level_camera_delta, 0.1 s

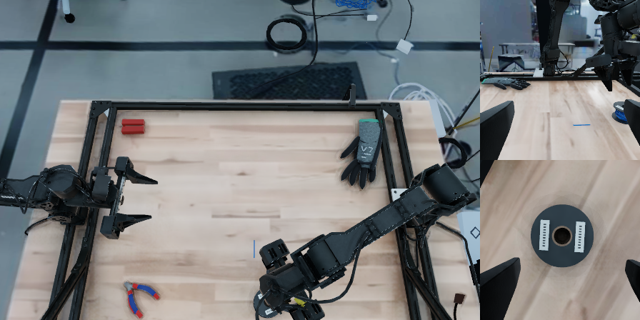R 112 944 99, -27 95 -15, -46 1 89, 80. L -191 855 289, 100 -2 -7, -7 -1 -100, 80. Camera 1043, 2 91 42, 100 -2 0

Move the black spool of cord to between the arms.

R495518492501500501500 L500500500500500500500
